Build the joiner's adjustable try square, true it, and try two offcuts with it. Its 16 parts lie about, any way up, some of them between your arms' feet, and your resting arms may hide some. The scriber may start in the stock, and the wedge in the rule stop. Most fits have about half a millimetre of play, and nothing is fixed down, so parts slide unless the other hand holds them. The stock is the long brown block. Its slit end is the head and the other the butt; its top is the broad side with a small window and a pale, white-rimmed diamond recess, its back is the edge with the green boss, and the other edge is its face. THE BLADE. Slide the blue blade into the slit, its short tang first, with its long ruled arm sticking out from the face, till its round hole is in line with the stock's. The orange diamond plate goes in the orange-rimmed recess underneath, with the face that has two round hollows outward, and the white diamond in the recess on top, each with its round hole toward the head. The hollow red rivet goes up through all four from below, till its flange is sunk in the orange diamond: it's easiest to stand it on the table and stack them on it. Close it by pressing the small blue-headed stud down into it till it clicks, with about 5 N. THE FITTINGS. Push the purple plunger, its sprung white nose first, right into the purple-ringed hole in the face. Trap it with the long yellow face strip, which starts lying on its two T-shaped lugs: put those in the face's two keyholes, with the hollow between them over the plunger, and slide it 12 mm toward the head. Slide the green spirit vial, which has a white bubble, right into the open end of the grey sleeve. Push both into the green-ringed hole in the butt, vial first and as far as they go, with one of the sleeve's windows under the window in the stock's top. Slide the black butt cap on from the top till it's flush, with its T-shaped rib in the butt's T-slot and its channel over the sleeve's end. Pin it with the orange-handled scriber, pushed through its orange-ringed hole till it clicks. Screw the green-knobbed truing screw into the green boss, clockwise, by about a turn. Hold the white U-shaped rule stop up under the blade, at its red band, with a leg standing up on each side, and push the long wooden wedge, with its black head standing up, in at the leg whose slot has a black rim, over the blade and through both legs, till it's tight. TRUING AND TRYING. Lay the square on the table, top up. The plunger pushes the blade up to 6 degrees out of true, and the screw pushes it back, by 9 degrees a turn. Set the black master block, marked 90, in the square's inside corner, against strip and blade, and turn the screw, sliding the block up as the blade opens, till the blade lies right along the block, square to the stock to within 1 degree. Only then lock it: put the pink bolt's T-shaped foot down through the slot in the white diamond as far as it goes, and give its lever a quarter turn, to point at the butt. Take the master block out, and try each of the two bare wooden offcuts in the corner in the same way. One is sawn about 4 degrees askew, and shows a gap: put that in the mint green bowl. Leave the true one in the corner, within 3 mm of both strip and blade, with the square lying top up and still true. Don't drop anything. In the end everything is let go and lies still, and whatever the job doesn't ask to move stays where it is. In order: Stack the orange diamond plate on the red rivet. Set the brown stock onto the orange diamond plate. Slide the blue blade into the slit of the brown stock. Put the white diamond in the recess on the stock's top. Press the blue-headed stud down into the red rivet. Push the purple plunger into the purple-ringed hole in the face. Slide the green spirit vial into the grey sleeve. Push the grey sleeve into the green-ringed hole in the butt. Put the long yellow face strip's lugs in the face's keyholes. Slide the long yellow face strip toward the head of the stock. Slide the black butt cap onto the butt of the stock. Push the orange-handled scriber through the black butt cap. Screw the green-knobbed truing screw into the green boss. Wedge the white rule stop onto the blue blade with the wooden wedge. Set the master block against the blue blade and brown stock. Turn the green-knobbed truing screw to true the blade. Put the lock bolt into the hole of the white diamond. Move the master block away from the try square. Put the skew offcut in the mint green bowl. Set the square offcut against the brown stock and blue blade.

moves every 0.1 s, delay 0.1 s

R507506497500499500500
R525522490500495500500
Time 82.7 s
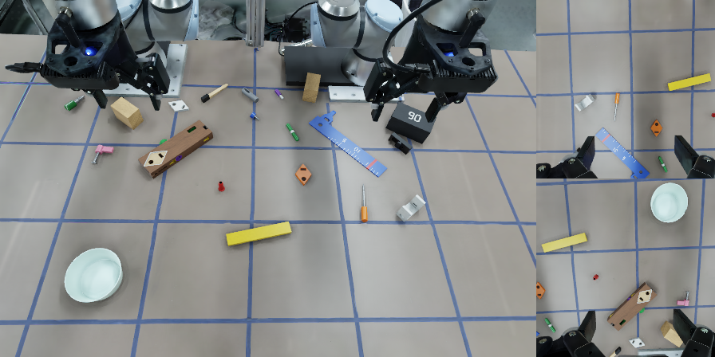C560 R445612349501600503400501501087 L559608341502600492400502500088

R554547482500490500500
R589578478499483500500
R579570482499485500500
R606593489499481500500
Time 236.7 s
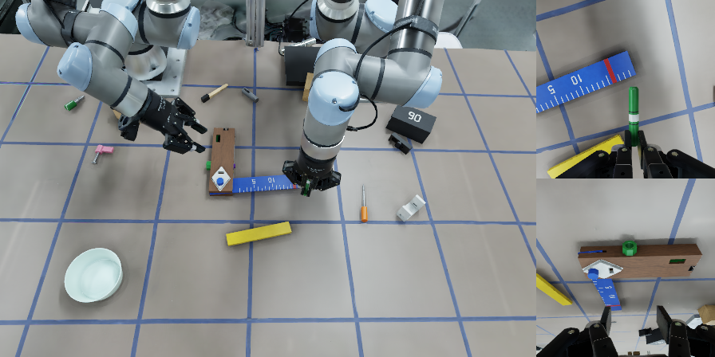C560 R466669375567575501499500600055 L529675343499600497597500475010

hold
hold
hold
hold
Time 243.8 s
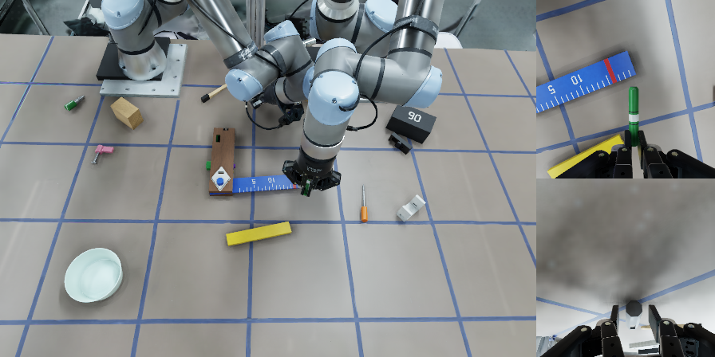C560 R496699442451571551428500430037 L529675343499600497597500475010

hold
R500500500500500500477
R500500500500500500482
R500500500500500500482
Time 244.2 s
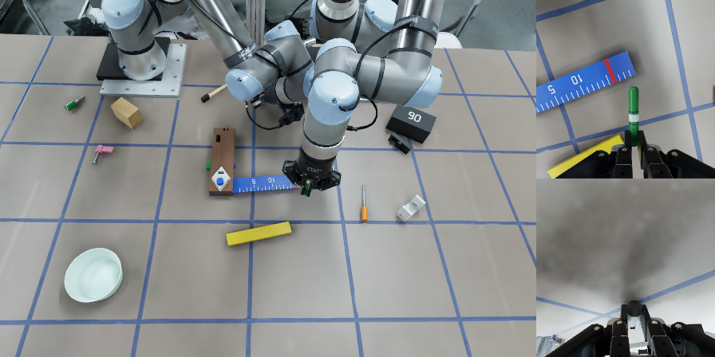C560 R496699442451571551428500430018 L529675343499600497597500475010

R500500500500500500482
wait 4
R500482500
R500465500
R500448500
R500437500
R500448500
R500463500
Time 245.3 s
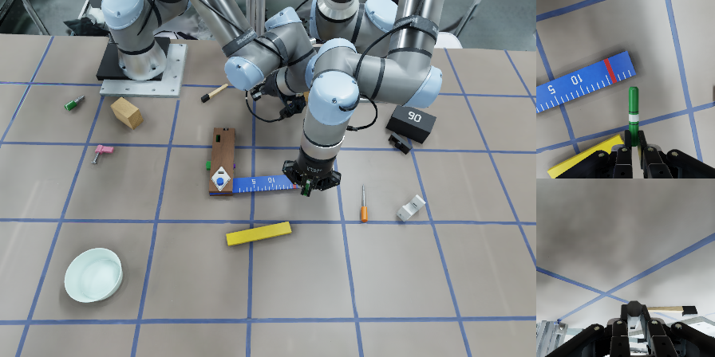C560 R496687442450570551428500430018 L529675343499600497597500475010

R500478500
R500489500
R500494500
R500497499
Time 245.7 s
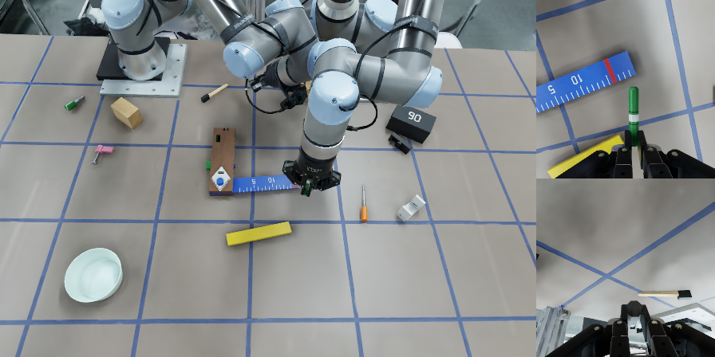C560 R496682442450571551428500430018 L529675343499600497597500475010

R501499499
R501501499
hold
R500502500
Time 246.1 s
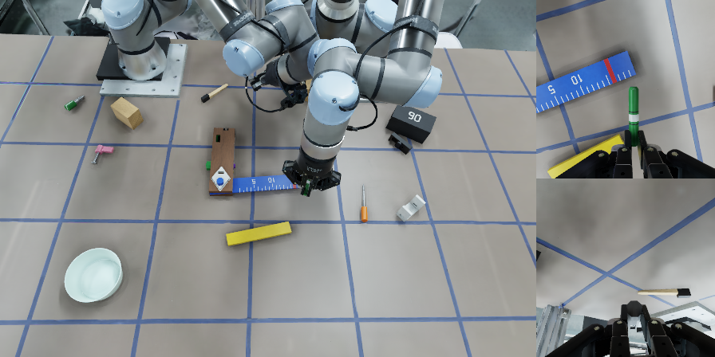C560 R496681442451571550428500430018 L529675343499600497597500475010

R500502500
R500502500
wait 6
R499500500500499500490
R498500497500494497490
R497501494499487493490
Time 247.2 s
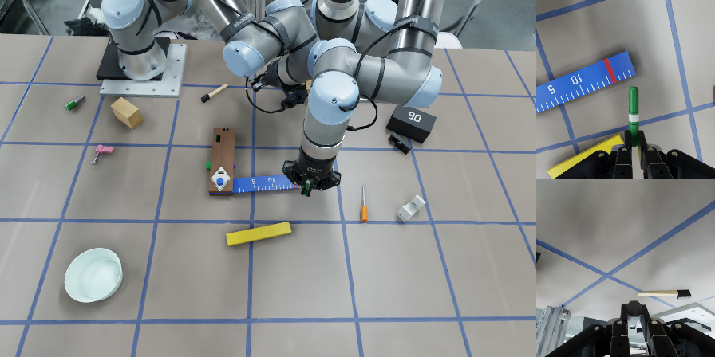C560 R496681441451571550429500430018 L529675343499600497597500475010

R497502489499478489490
R497501485498470485490
R498500480497462483490
R499498476497456482490
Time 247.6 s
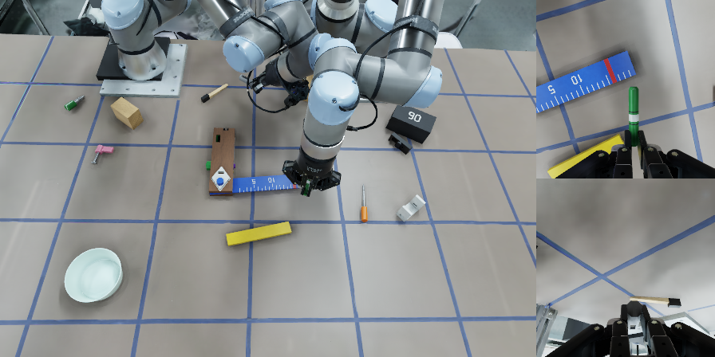C560 R495682439449576540444505417018 L529675343499600497597500475010

R501495473496451482490
R502491472496448483490
R504488471495447486490
R506484472495449488490
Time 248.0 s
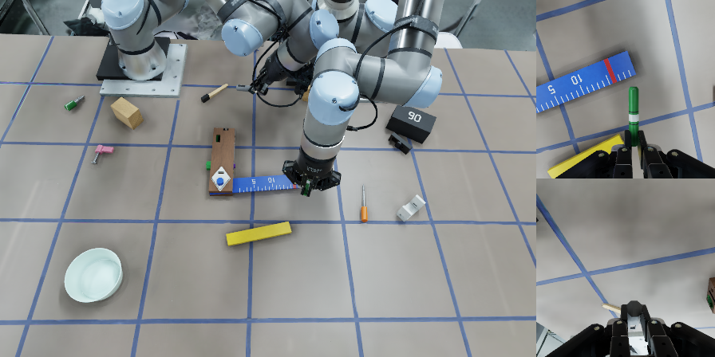C560 R495681433449584519477508403018 L529675343499600497597500475010

R507482474495452491490
R507482477495458494490
R506483481495465496490
R505486486496475497490
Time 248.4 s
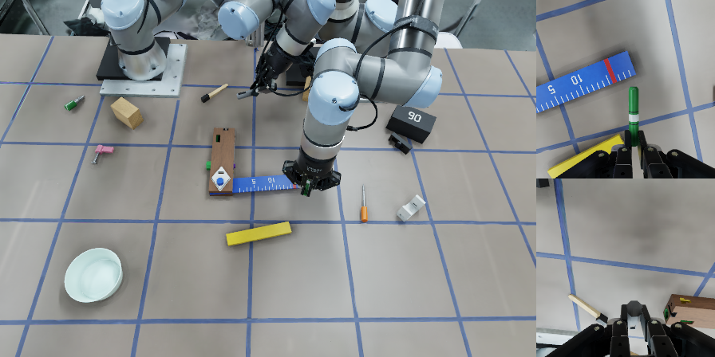C560 R496678427453588496518505402018 L529675343499600497597500475010

R504490491497484498490
R502494495498491499490
R502496497499495499490
R501498499
